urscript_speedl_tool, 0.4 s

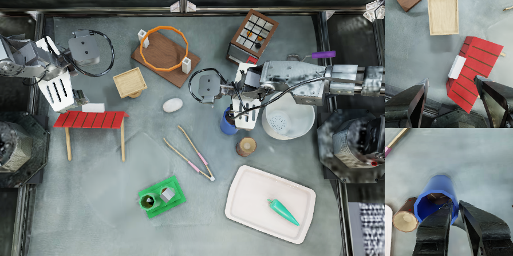R 124 745 216, -16 99 1, 10 0 100, 5. L -248 663 237, 24 97 10, 39 0 -92, 65. Camera 845, 2 98 21, 100 -2 0

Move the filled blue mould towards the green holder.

speedl(in_tool([0.029, -0.027, -0.149, 0.01, 0.00, -0.04]), a=5) # right
rq_move(255) # right
speedl(in_tool([0.000, 0.000, 0.000, 0.00, 0.00, 0.00]), a=5) # left
rq_move(0) # left
